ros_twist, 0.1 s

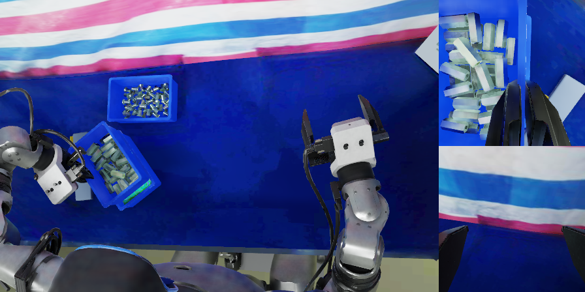R 297 -202 206, 92 27 -29, 27 -96 -4, 82. L 182 269 113, -28 -33 -90, -63 77 -8, 3. Camera 160 -190 885, 11 24 -96, 4 -97 -24

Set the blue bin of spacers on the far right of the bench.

right_twist: {linear: {x: 0.000, y: 0.000, z: 0.000}, angular: {x: 0.00, y: 0.00, z: 0.00}}
right_gripper: {position: 0.082}
left_twist: {linear: {x: -0.006, y: 0.001, z: 0.000}, angular: {x: 0.00, y: 0.03, z: -0.06}}
left_gripper: {position: 0.000}
